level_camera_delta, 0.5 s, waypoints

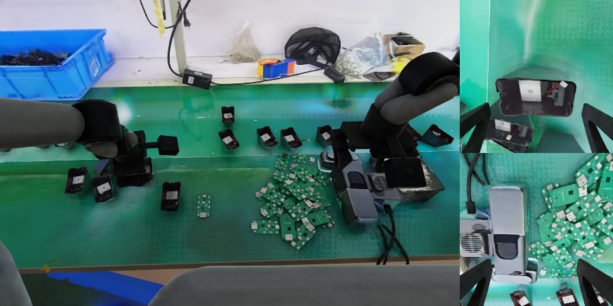R 252 344 292, 3 100 0, -100 3 3, 78. L -234 444 375, -9 95 30, 24 31 -92, 85. Base. Camera 505, 0 72 69, 100 1 0

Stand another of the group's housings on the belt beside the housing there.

R500500500500500500499 L499515504501501501470
